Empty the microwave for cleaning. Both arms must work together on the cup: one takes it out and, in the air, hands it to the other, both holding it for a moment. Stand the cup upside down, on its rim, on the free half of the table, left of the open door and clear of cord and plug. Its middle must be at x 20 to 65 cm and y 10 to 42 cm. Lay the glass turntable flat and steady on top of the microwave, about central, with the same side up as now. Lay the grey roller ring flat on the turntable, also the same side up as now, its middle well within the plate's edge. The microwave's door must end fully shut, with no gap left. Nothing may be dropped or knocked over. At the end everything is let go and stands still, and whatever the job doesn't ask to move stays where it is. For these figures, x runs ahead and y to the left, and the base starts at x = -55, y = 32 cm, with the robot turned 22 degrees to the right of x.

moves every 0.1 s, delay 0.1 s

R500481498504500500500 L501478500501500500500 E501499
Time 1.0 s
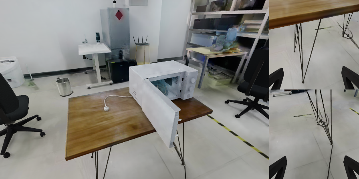C529 R573661327497537593600502503089e570647168 L452657327501535594600501498089e457647168 E500529

R501461495508501499500 L503454499502501500500
R501450493509501499500 L503437500504501500500
R501450493510501500500 L503437500505501499500
R502452493510501500500 L503439501505501499500
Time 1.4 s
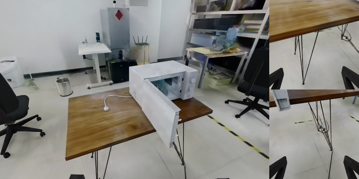C529 R572647326497529596600501503089e570646166 L453642326502534594600501498089e457647169 E500529

R502451493510502499500e507496493 L503440501504502500500
R502451493509502499500e509497495 L504438501504502500500
R501450493510500499500 L504436502505502500500
R500450493510500500500 L504437501505501500500
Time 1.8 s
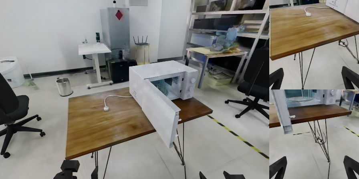C529 R573626323499515599600500501089e572645164 L454617326504530595600499496089e456651178 E500529

R500451493510501500500 L503438501504501500500
R501470495506501500500 L502459501503501500500e488507529
R501488498 L500480502503501501500e489503513
R502498499
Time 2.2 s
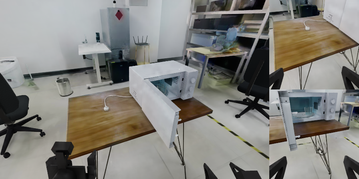C529 R572613321498506600600500502089e572645164 L455600326505525597600499495089e455654189 E500529

R502500500 L500502500
R502500500
R502500500
hold
B503496503
B506492506
B509489508
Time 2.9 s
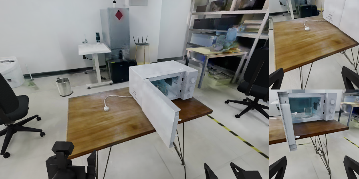C529 R573613322499506600600501501089e573645165 L455601326505526596600500495089e454654189 E500529

B511486509
B512485509
B513484509
B513484509
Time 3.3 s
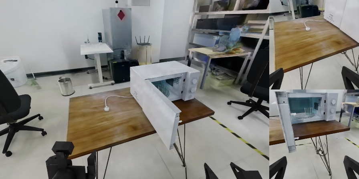C529 R573614321498506600600501502089e574645164 L455602325504526596600500496089e455655187 E500529

B513484509
B513484509
B513484509
B513484509
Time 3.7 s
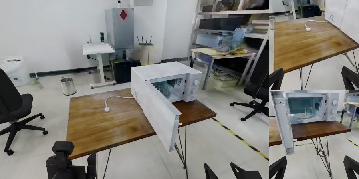C529 R570616317499506600600501501089e569647160 L452603322505526596600500495089e451656184 E500529

B513484509
B513484508
B513484508
B513483509
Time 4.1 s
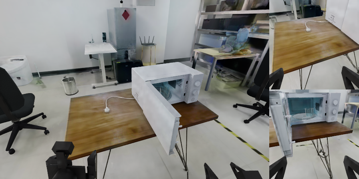C528 R571613322497506600600501503089e573645165 L453601325503526596600500497089e454654187 E500529

B512483509
B512483509
B512484509
B513484509
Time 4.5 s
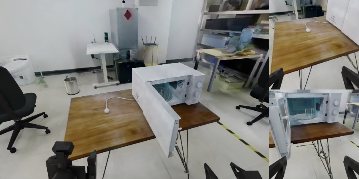C529 R572614320498506600600501502089e573645163 L454601323504526596600500496089e454654186 E500529

B513484509
B513484509
B513484509
B513484509
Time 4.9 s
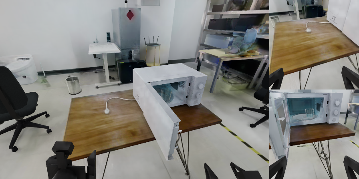C529 R573614322499506600600501501089e572645165 L455602327505526596600500495089e454655189 E500529

B513484508
B513484508
B513484509
B513484509
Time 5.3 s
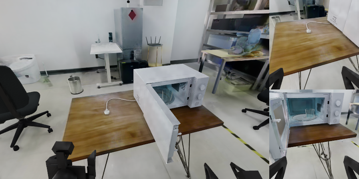C529 R570618320498506600600501502089e571650162 L452606323504526596600500496089e452659185 E500529

B512484509
B512483509
B512483509
B513483509
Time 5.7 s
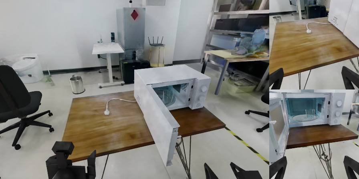C529 R572618318498506600600501502089e572650160 L454606322504526596600500495089e454659184 E500529

B513484508
B513484508
B513484509
B513484509
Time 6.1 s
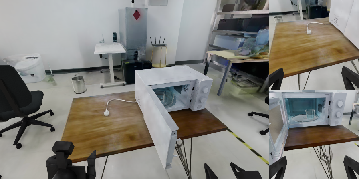C528 R573615323498506600600501502089e574646165 L455602326504526596600500496089e455655188 E500529

B513484509
B513484509
B512484509
B512484509
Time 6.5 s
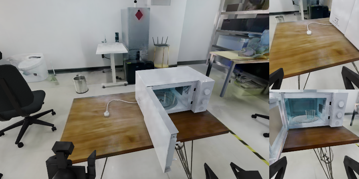C529 R573618321497506600600501503089e575650164 L455606323503526596600500497089e456659185 E500529

B512484509
B513483508
B513483508
B513483509
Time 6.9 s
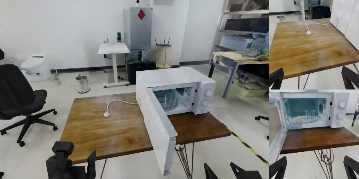C529 R572613321498506600600501502089e573645164 L454601325504526596600500496089e454654187 E500529

B513484509
B513484509
B512484509
B512484509
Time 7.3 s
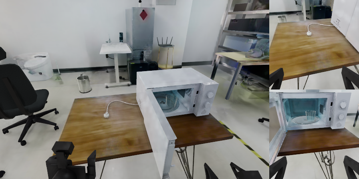C528 R573613323497506600600501503089e575645165 L455601325503526596600500497089e456654187 E500529

B512484509
B513484509
B513483509
B513483508
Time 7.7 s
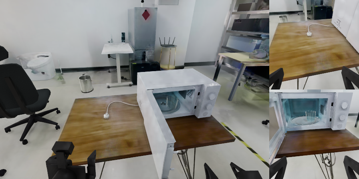C529 R575617319497506600600501502089e576648161 L456604322504526596600500496089e457657184 E500529

B513483509
B512484509
B512484509
B512484509
